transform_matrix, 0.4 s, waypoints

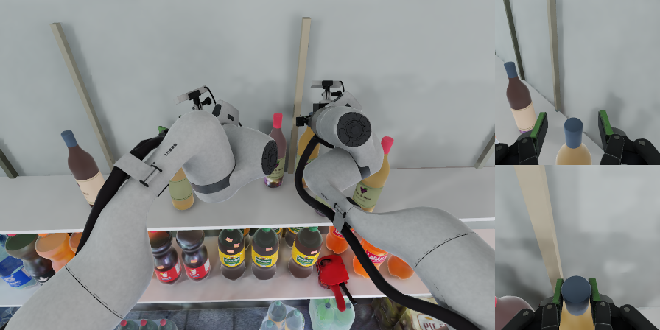R 730 -203 266, 89 0 -45, 0 -100 1, 28. L 605 215 331, 67 72 -17, 74 -67 2, 60. Camera -22 17 710, 77 -1 -64, -2 -100 -1
right matrix: 0.448 0.005 0.894 0.730 0.013 -1.000 -0.001 -0.203 0.894 0.012 -0.448 0.266; gripper: 0.028
left matrix: 0.099 0.739 0.667 0.605 0.145 -0.674 0.725 0.215 0.984 0.025 -0.174 0.331; gripper: 0.060

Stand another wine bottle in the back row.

right matrix: 0.422 0.011 0.906 0.731 0.008 -1.000 0.008 -0.189 0.906 0.004 -0.422 0.283; gripper: 0.000
left matrix: 0.110 0.766 0.633 0.604 0.129 -0.642 0.756 0.211 0.986 -0.001 -0.169 0.326
